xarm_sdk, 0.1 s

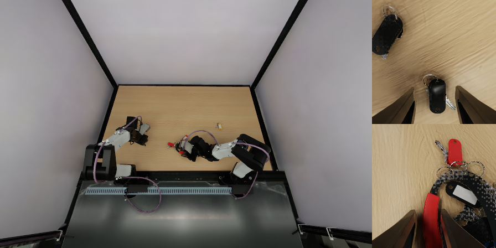R 153 2 19, 18 70 -69, 96 -26 -2, 28. L 246 269 28, 28 -15 -95, -45 -89 1, 45. Camera -169 -7 950, 50 0 -87, 0 -100 0
right.set_servo_cartesian([153.5, 2.0, 18.6, -178.2, -46.2, 73.4])
right.set_gripper_position(256)
left.set_servo_cartesian([245.5, 268.9, 28.5, 179.4, -18.6, -26.7])
left.set_gripper_position(414)

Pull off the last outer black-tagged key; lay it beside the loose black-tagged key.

right.set_servo_cartesian([166.1, -4.2, 97.4, -179.4, -49.4, 74.9])
right.set_gripper_position(350)
left.set_servo_cartesian([245.1, 276.7, 93.3, 179.3, -19.4, -26.8])
left.set_gripper_position(420)
